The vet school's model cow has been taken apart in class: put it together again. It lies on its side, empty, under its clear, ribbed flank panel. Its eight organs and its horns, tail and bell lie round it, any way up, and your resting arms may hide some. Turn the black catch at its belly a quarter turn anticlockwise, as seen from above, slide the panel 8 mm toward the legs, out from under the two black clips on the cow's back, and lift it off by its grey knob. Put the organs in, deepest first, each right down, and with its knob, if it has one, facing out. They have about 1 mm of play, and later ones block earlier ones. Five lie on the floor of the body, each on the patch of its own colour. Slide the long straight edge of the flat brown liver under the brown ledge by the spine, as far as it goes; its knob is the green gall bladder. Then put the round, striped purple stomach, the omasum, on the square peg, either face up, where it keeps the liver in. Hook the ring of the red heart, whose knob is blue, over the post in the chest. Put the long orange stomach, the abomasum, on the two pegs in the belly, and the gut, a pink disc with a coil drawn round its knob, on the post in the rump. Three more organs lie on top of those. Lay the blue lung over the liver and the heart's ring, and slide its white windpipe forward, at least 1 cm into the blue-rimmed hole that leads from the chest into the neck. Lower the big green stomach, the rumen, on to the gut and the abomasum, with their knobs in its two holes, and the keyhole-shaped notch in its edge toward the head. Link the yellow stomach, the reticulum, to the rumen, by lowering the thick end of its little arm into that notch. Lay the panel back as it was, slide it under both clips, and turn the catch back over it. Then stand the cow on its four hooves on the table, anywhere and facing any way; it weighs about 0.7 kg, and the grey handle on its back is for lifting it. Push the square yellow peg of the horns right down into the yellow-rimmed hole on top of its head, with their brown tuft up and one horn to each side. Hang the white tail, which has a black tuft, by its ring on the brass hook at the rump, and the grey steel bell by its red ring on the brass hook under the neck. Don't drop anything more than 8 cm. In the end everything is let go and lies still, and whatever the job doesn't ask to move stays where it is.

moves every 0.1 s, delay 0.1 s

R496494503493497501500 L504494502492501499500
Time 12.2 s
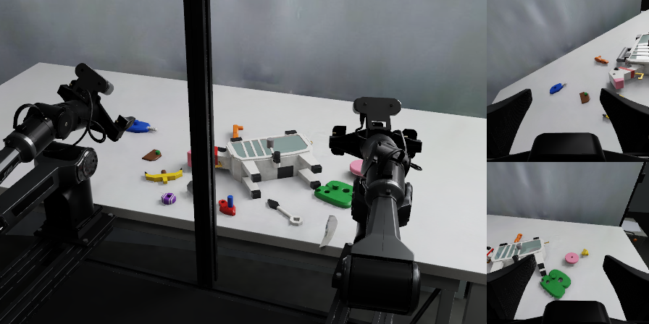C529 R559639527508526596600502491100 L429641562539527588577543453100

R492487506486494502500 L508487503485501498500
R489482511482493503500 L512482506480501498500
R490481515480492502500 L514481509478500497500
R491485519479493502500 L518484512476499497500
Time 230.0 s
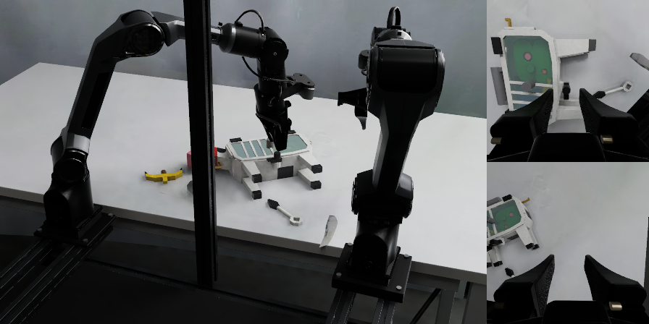C529 R565643542507589546599500485044 L516661557518598506530500405038

hold
hold
L500506500
L500511500
L500513500
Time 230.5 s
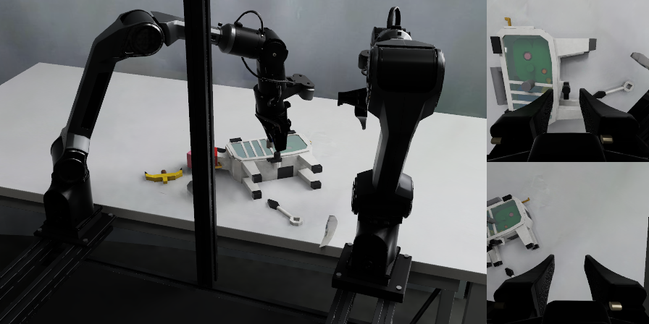C529 R565643542507589546599500485044 L516662557518598506530501405038

L501513500
L500510500
L500511500
L500513500
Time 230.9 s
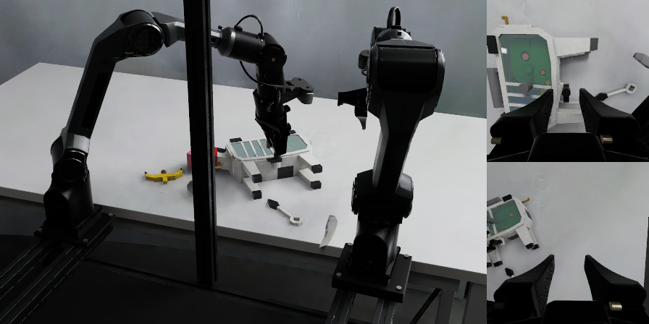C529 R565643542507589546599500485044 L516664557519598507530501405038

L500514500
L500515500
L499512500
L499509500
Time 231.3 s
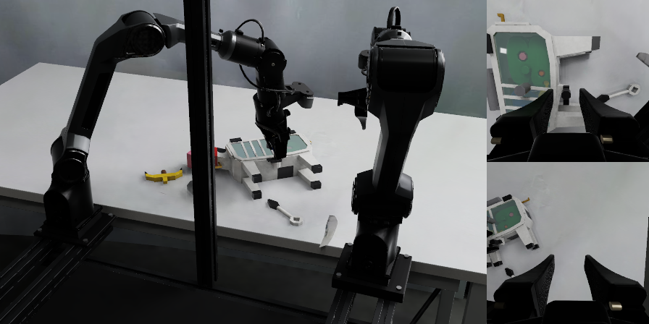C529 R565643542507589546599500485044 L516667557519598507530501405038

L499507500
L499506500
L499506500
L499505500
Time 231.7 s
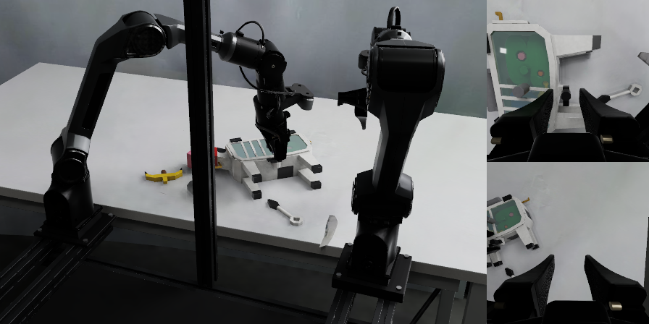C529 R565643542507589546599500485044 L516667557519598507530501404038

L499504500
hold
hold
hold
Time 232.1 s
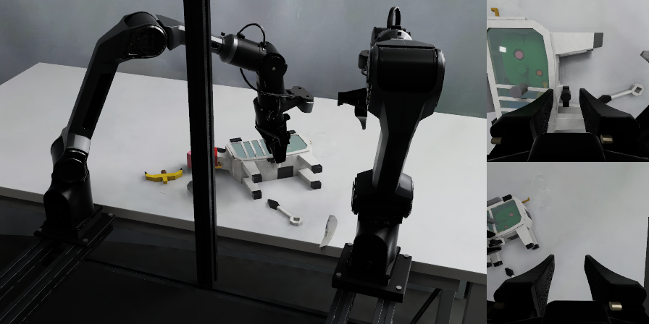C529 R565643542507589546599500485044 L516669557518598506530501404038

hold
L500499500500500500462
L500500500500500500462
L500500500500500500478
L501500500500500500486
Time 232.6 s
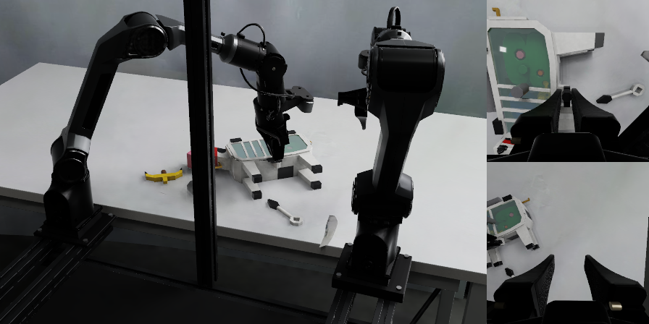C529 R565643542507589546599500485044 L516669557518598506530501405014

L501500500500500500486
L500499500500500500486
L500500500
hold
L501500500
hold
L500500499500508500490
L500501499500515500490
L500501499500522500490
L500502500501525500490
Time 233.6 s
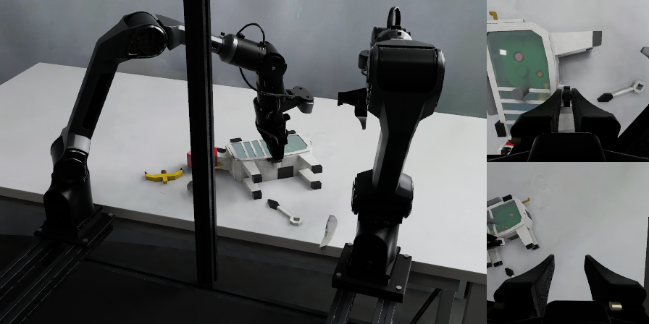C529 R565643542507589546599500485044 L516669557518598505522501403014

L499502500501525500490
L499503500500525500490
L499503499500525500490
L499503500500526500490
